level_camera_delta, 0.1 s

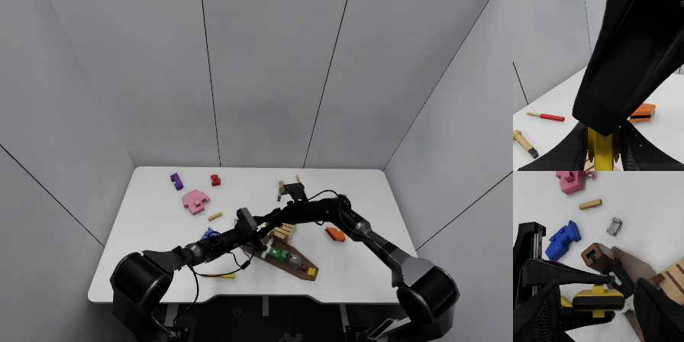R 77 739 422, -60 74 32, 77 42 48, 52. L 66 766 416, 85 17 50, 49 8 -87, 21. Camera 970, 2 77 63, 100 -2 0

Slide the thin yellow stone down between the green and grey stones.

R500500500500500500497 L500500500500500500480
